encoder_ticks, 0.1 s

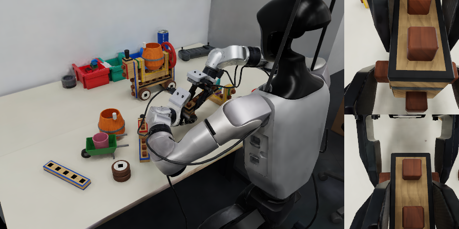R joints -82 -38 59 -3 33 46 53, 288 47 111, -2 62 -79, 98 18 12, 31. L joints -32 56 -32 -4 -36 6 -48, 290 58 79, 22 -89 -39, -97 -19 -12, 57. Camera -325 574 625, 67 -49 -57, -59 -81 0
1114,1619,2723,2010,2423,2570,2647,31,1686,2691,1681,2003,1643,2113,1499,57

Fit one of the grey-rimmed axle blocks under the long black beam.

1120,1618,2729,2009,2425,2583,2644,0,1679,2689,1691,1998,1639,2105,1497,16
